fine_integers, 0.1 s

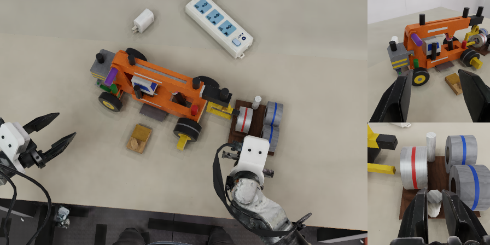R 335 -106 46, 87 -7 -48, -7 -100 0, 14. L 274 254 162, 75 -62 -21, -64 -77 -1, 48. Camera 60 -6 935, 32 5 -95, 15 -99 0
33462,-10619,4606,26681,-935,15773,1403,27437,25399,16158,20290,-7352,16491,4760

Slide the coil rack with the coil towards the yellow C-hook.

32821,-9860,4609,26357,-1839,15544,0,27456,25413,16157,20295,-7343,16500,4804
